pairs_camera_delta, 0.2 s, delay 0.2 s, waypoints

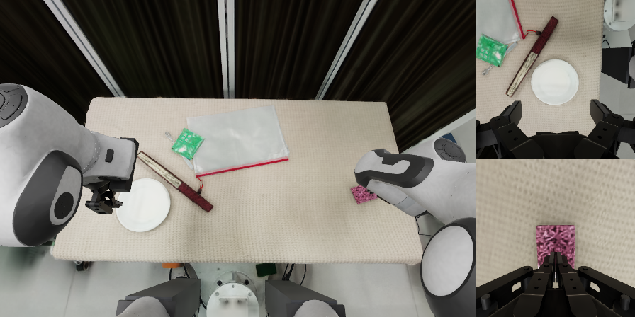R 446 102 849, -1 36 93, 27 90 -34, 1. L -261 55 572, -2 33 94, -4 94 -33, 85. Camera 874, 1 -36 -93

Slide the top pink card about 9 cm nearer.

R: position x=+1 y=+5 z=+15 grip=-1
